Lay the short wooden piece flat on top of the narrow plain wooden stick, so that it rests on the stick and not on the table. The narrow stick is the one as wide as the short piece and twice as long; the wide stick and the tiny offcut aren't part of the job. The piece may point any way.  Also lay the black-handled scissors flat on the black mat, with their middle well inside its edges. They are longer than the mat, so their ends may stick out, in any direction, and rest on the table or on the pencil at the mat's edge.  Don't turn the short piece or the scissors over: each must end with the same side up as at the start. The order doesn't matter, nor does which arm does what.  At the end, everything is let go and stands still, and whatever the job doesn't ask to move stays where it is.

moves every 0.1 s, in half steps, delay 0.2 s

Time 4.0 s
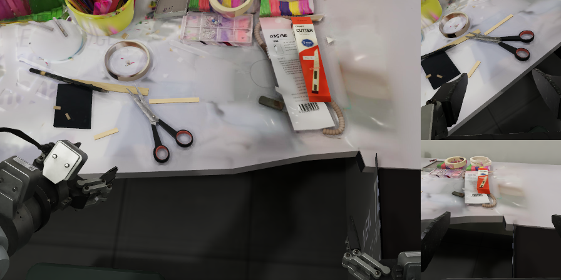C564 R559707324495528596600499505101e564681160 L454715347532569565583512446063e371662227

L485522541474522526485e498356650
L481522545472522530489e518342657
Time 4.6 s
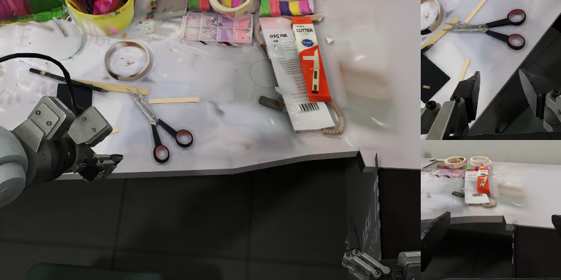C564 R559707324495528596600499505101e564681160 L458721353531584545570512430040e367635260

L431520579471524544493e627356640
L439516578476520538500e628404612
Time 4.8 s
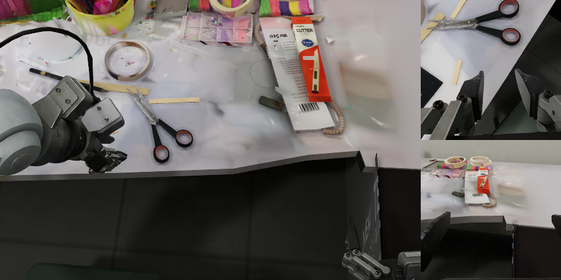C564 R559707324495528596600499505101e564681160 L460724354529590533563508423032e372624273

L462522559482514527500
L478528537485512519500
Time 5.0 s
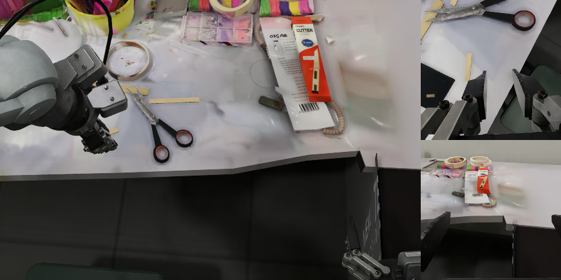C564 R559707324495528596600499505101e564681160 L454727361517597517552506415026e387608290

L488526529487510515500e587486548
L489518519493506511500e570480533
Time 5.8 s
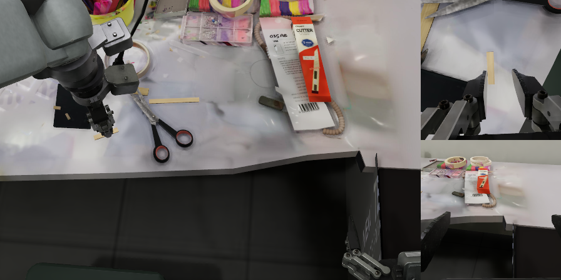C564 R559707324495528596600499505101e564681160 L451735369504600502541500409026e414602305

L496510506
L496506504e524494506
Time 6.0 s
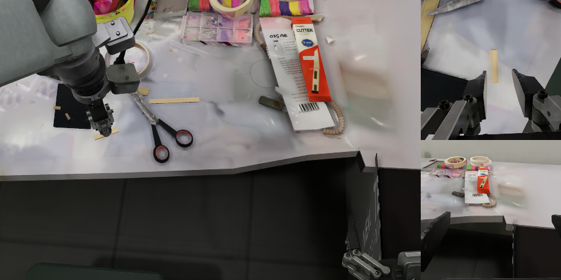C564 R559707324495528596600499505101e564681160 L451736370502600500540500408026e418602307

Le518490505
L494498504
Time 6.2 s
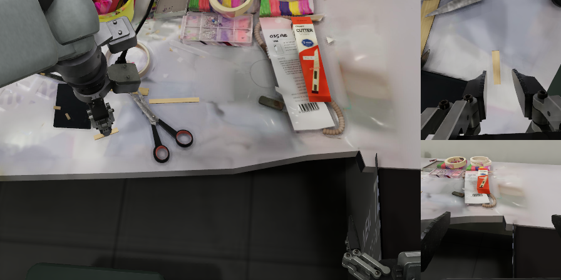C564 R559707324495528596600499505101e564681160 L451737371501600499539499408026e420603308

L496498504
L498498502
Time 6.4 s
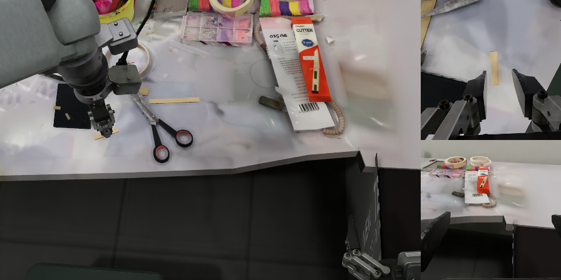C564 R559707324495528596600499505101e564681160 L451738370501600499539499408026e421602308

L500500502
hold
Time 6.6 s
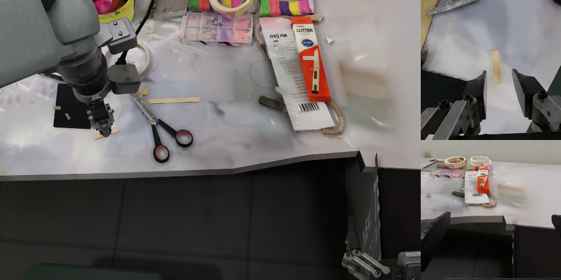C564 R559707324495528596600499505101e564681160 L450737371501600499539499408026e421602308

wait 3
L500514502
L500528506
L500530502
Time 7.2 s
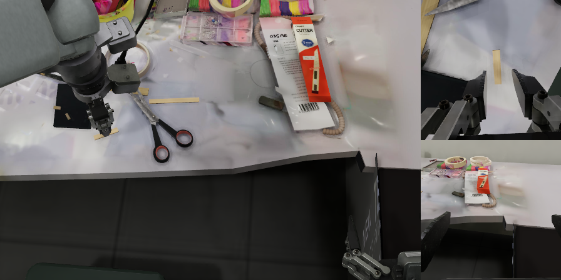C564 R559707324495528596600499505101e564681160 L450738371501600500539500408026e421602308

L500524500
L502518498e518502505
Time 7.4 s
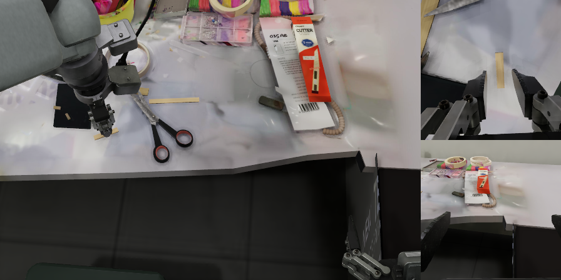C564 R559707324495528596600499505101e564681160 L450740372501600500539500408026e422604309

L502516494e518498505
L496508494500502502475
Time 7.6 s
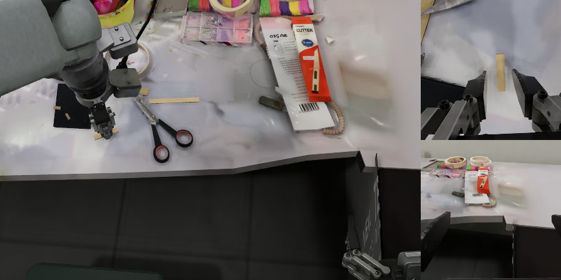C564 R559707324495528596600499505101e564681160 L450742372501600500539499408026e423605309

L496508494500502502475
L499506488498502500484
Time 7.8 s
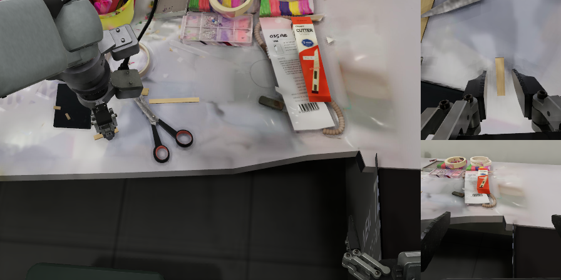C564 R559707324495528596600499505101e564681160 L451743372501600500539500408021e425605309

L499506492498500500494
L499506492498500500494
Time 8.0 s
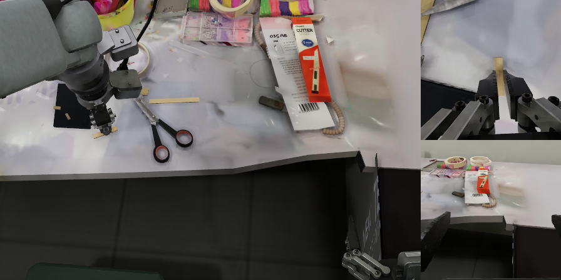C564 R559707324495528596600499505101e564681160 L450743372501600501539500408007e425605309

L499506492498500500494
L500494494
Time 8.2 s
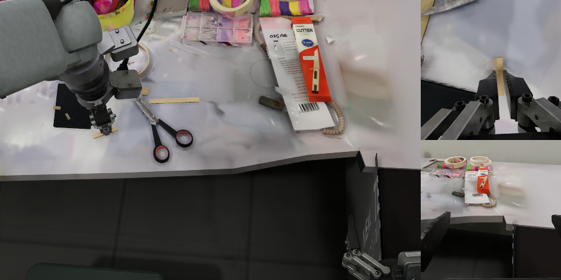C564 R559707324495528596600499505101e564681160 L450743372501600501539500408007e425605309

L500484498
L500466500
L498448506
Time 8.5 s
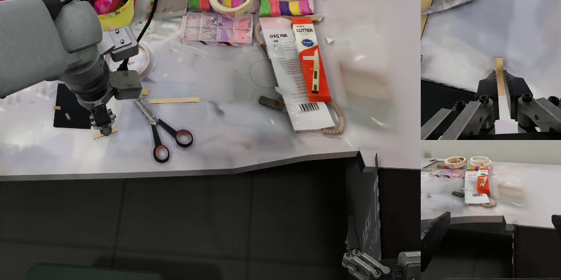C564 R559707324495528596600499505101e564681160 L450743371501600500539500408007e425604309

L498462504
L498484504e506484498
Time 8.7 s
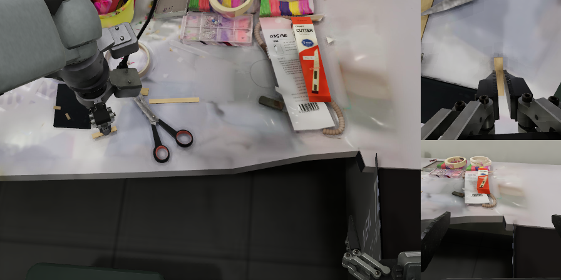C564 R559707324495528596600499505101e564681160 L451740371501600499539499408007e425602309

Le508494501
L500496502
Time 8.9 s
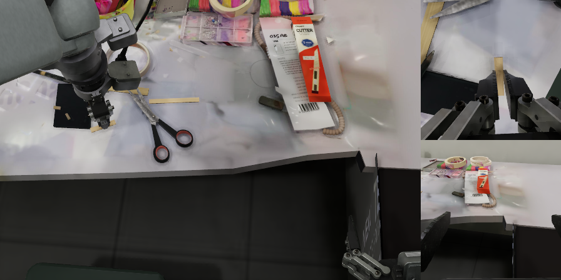C564 R559707324495528596600499505101e564681160 L451736372501600500539500408007e424600308

L502494504
L502496502
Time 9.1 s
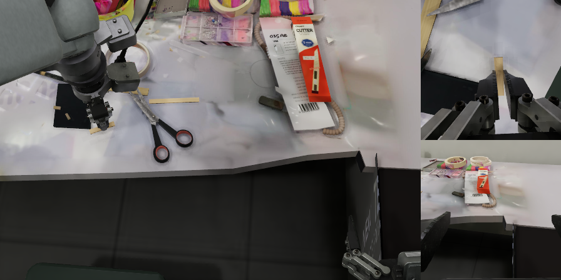C564 R559707324495528596600499505101e564681160 L450737371500600500539499408007e425600308

L502496502
hold
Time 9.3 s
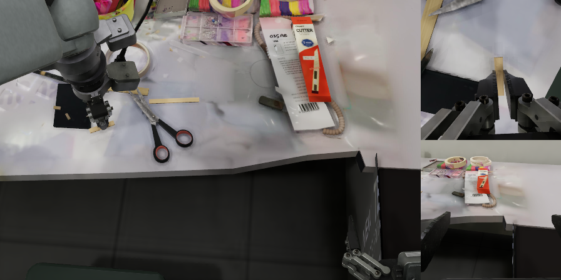C564 R559707324495528596600499505101e564681160 L450736371500600500539500408007e425599308

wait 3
L519486511500506500494
L535472522500512500494
L553472537502518502494
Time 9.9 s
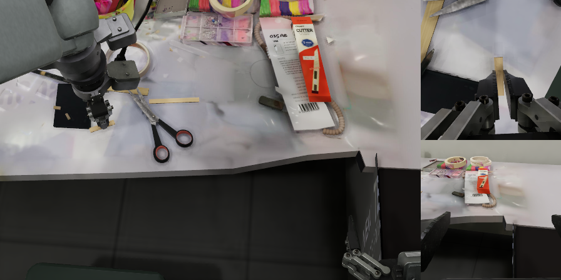C564 R559707324495528596600499505101e564681160 L451736371501600499538499408007e426599309

L557480542502520502494
L555490537502518500494
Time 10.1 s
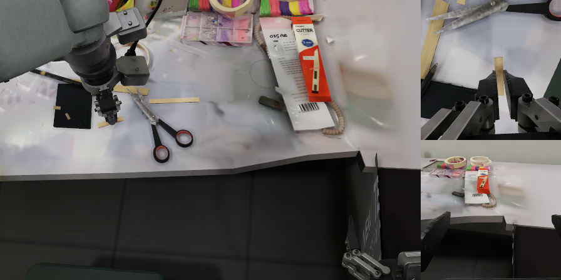C564 R559707324495528596600499505101e564681160 L455733373501600499533499406007e429599309

L551500539502516500494
L555504541502518502494
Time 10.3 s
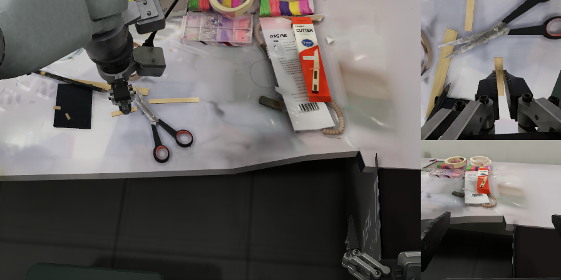C564 R559707324495528596600499505101e564681160 L462731377501600499527499404007e435600310

L557506540502518502494
L530504526502510500494e516540505
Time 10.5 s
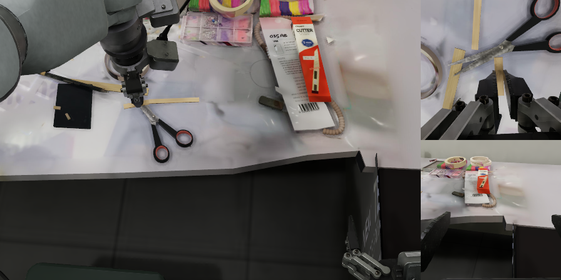C564 R559707324495528596600499505101e564681160 L467731380501600499521499402007e439603311

L518512523502508502494e506546504
L525518518500508498494
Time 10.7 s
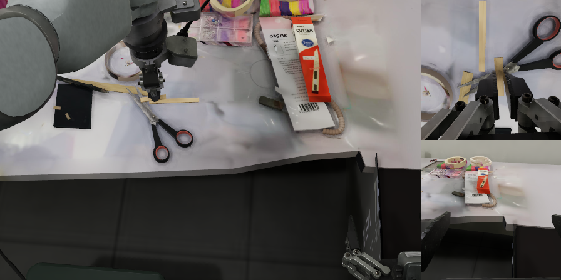C564 R559707324495528596600499505101e564681160 L473731383501600499515499401007e444606312

L537520518500508498494
L523516517500506500494
